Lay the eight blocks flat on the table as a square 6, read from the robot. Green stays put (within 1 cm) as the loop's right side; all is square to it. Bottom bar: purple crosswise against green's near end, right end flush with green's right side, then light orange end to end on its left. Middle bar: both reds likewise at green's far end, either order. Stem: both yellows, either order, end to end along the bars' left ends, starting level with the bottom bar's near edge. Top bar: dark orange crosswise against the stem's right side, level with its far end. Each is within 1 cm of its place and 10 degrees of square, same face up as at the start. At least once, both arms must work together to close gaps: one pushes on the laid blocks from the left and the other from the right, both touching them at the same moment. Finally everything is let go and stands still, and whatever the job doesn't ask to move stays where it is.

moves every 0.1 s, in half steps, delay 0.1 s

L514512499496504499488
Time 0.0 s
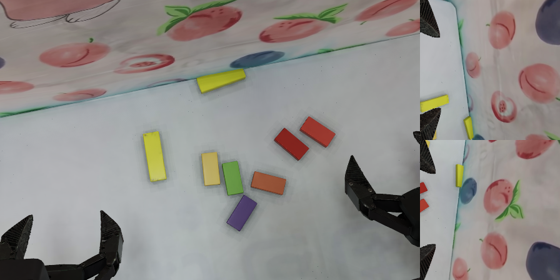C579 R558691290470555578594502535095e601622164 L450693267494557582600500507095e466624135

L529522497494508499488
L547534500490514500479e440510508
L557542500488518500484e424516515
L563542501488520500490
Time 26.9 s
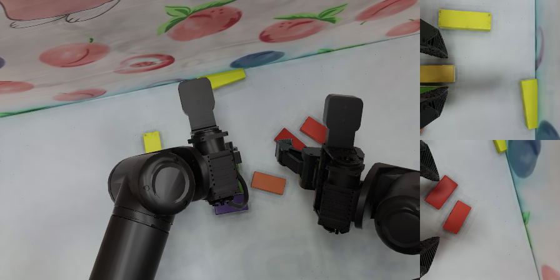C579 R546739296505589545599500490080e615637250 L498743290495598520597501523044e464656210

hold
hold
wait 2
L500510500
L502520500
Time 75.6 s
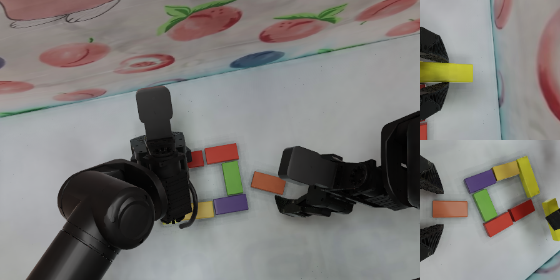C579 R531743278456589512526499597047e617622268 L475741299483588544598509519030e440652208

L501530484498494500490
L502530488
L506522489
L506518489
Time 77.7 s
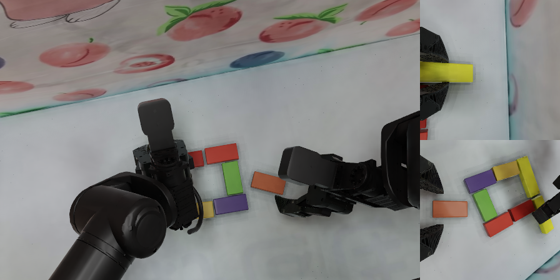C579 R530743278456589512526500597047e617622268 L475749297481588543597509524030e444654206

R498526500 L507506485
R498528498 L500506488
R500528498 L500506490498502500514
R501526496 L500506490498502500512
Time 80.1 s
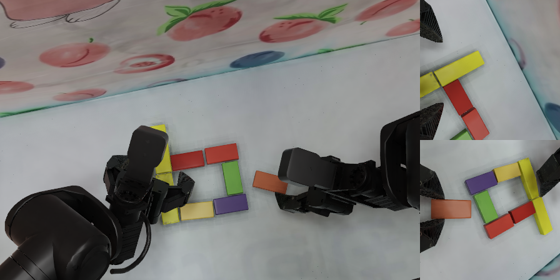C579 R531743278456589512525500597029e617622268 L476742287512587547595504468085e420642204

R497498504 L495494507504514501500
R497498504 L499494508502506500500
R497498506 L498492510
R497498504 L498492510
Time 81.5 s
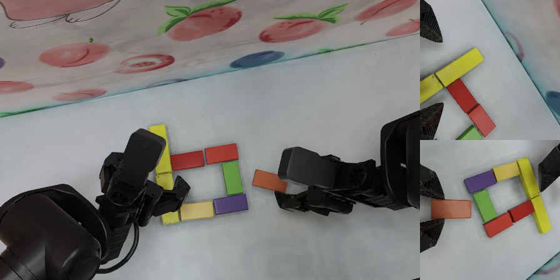C579 R530743278456589511524500597029e615622270 L476742287517587547591505459085e417639205

R453492534500486500490 L499500492502518498500
R442492540500482500490 L500500490502522498500
R437492548504482501490 L500500488500524498500
R437494546502482500490 L500498490500524498500
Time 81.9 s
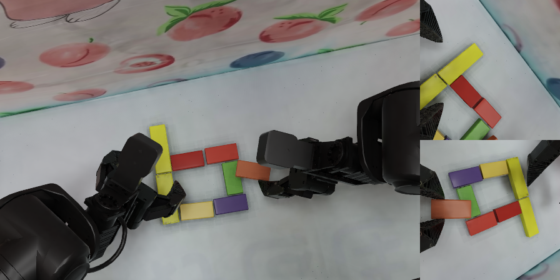C579 R521742284455589507515500599029e609622274 L476742285524586545585504447085e414637205

R439496544500482500490 L500500490502524498500
R439494546502482500490 L498500489502524500500
R439496544502482500490 L497502485500524500500
R437500544502482500490 L498502489500524498500
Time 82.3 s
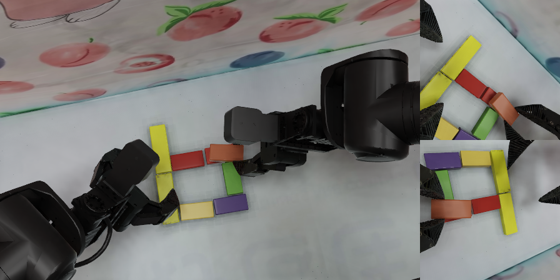C579 R509741293454589501503500600030e597622279 L476741283533585541574503433085e411634206

R440502542502482498490 L496504489500524498500
R440506540502482498490 L494504487500526498500
R444508539502484500490 L494504487500526500500
R458510529500486500490 L494506489500520500500
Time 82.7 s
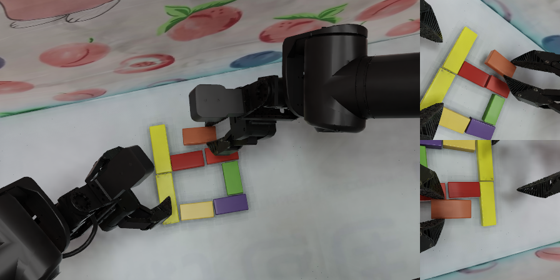C579 R497741301454589496490500600030e584623283 L476741281542584534561502420085e408631208

R470514519500490498490 L498506487500526498500
R477518516502492498490 L497508483498532498500
R487514506 L494506491500518500500
R498520498 L493506493500520500500
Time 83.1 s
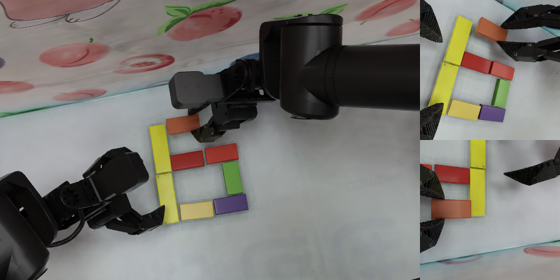C579 R491743306454589494484499599030e574625282 L476742279549583526545501411085e407629210

R503526494 L499506486498528498500
R503522492 L495506493500520498500e506506503
R503518492 L501506494500518498500e508508501
R501518494 L504508487498518498500
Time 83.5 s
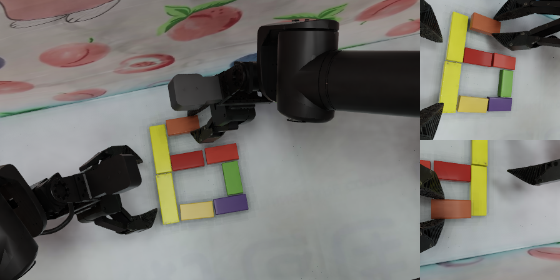C579 R491746306455589494483499599030e572627280 L475742278553583518530501405085e408629212

R501518494 L503508484498516498500
R499516492 L501506492500512500500
R497516493 L501506494500510500500
R497514493 L505502497498506498500
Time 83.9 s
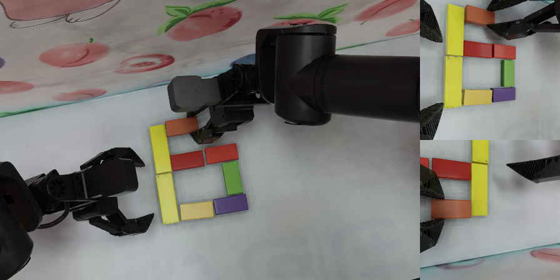C579 R490749306455589494483499599030e569628279 L475743275556582512520501402085e409630213

R497512491
R499506492e502512490 L504502499
R501504494e503510492 L505500497
R501502494 L505500497
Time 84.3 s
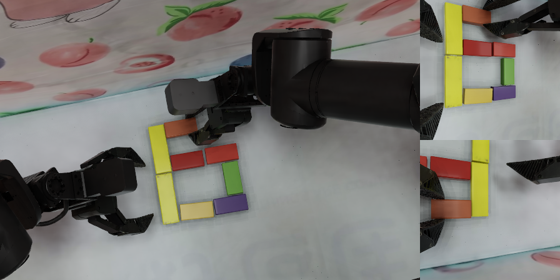C579 R489750306455589494483498598030e568630278 L475743275556582511519500402085e409630213

R505504495 L505500497
R505504497 L502500498
R502502498
hold
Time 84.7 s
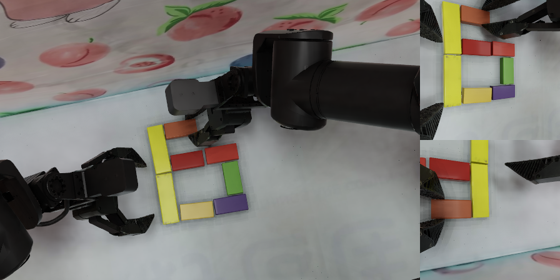C579 R490750305455589493483499599030e568630277 L475743275556582511519500402085e409630213

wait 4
R502500500500500500519
R502500500500500500519
R500500500500500500517
R498500500500500500507
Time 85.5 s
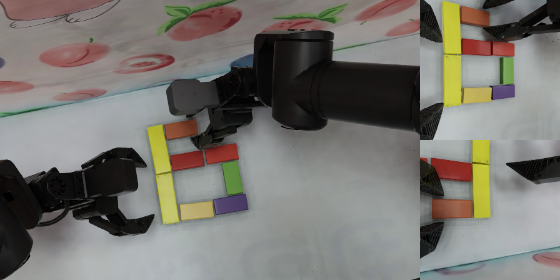C579 R490751305455589493483499599043e569630277 L475743275556582511519500402085e409630213

hold
hold
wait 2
R500498500
R500496500
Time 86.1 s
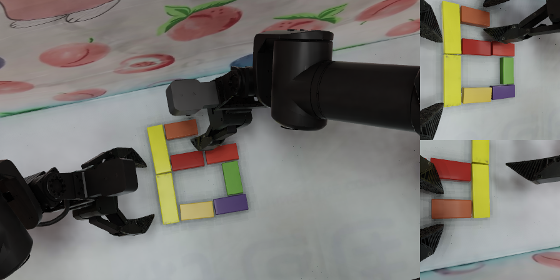C579 R490751305455589493483499599047e569630277 L475743275556582511519500402085e409630213

R498488500
R501482504
R501472506
R501466506
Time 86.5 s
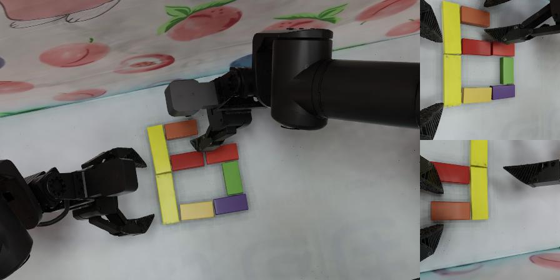C579 R490748305455589493483499598047e571629278 L475743275556582511519500402085e409630213

R511470496499500504510
R523476486499500504510
R544486469499502506517
R552488457499502508512
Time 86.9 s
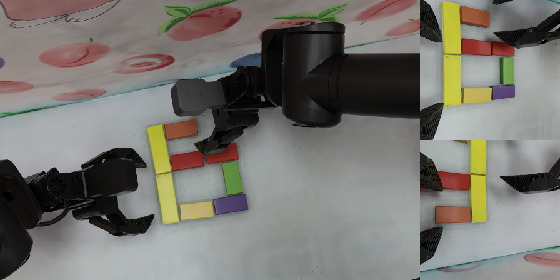C579 R492743302453588493483499598056e578626281 L475743275556582511519500402085e409630213

R556494457497500506508
R555500455497500506513
R555502453499500508510
R555506453497500506508
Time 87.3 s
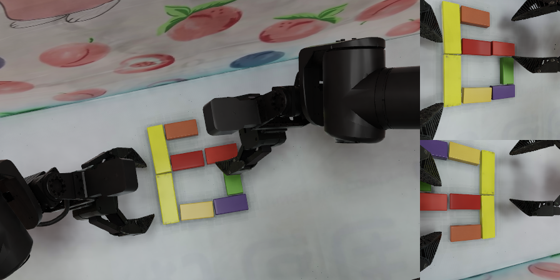C579 R501741294448585492483499598070e592625280 L475743275556582511519500402085e409630213

R555514455497502506512 L500506500
R548516456499502506510 L500508502
R545520461498500502508 L500508500
R529524473498500502500 L500518500502502502500
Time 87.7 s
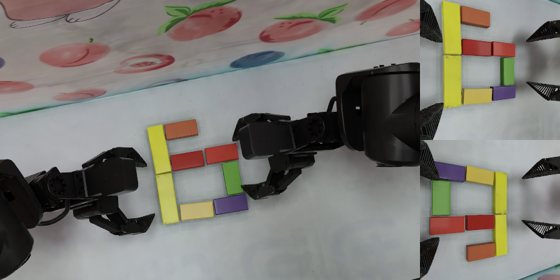C579 R512744285444583491483499599084e602625275 L475744276557582511519500402085e410631214

R519526483 L498528500
R519526487500500502500 L500522500
R509522494 L498522498
R505524497 L501524496
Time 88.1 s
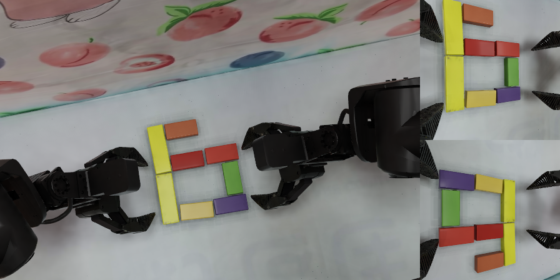C579 R514748283443581491483499599084e603627273 L475748277556582511518501402085e412633215

R501518494 L499520494
R499514496 L499518492
R500514498 L499520492
R500514498 L502520490
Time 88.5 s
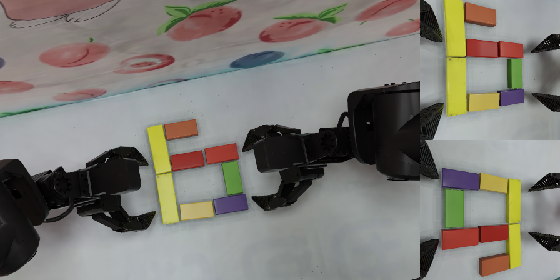C579 R514751283443581491483499599084e601629272 L475751277556582511518501402085e414634216

R501514496 L500518490
R498512498 L501516492
R498510498 L499514492
R498506500 L502512490
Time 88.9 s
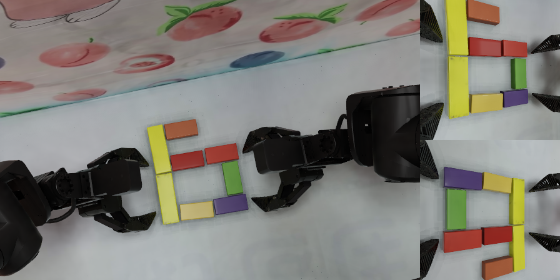C579 R515754282443582491483499599084e599631271 L475753277556582511518501402085e416636217

L500508490
L502506490
L501506492
L501504492
L501504492
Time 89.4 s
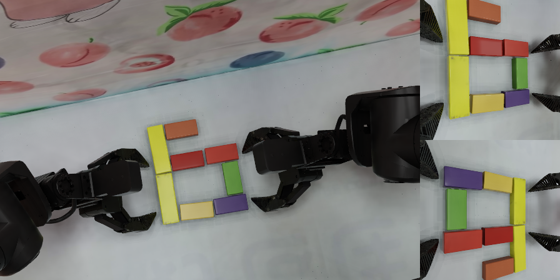C579 R514754282443582491483499599084e599631271 L475754277556582511518501402085e416636217

L501504494
L499502496
hold
hold
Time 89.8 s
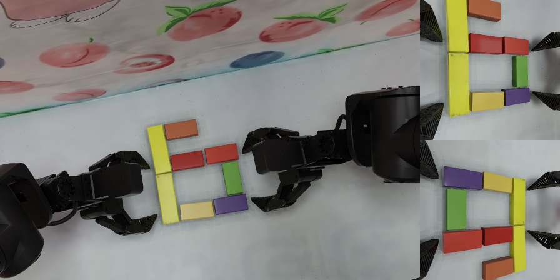C579 R514754282443581491483499599085e599631271 L475755276556582511518501402085e416636217

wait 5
R496500499 L504500501
R492500499 L508500501
R490500498 L512500502
R492500499 L514500502
R494500499 L514500502
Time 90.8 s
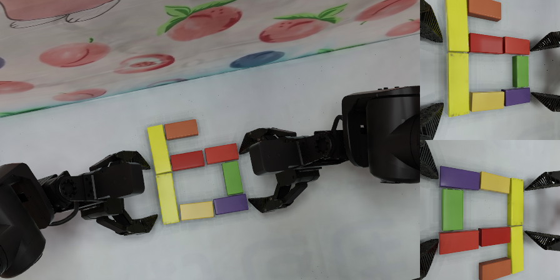C579 R513754282443581491483499598085e598631271 L476755276555583511518501402085e416636217

R494500499 L510500502
R494500499 L508498501
R494500499 L508498501
L508500501
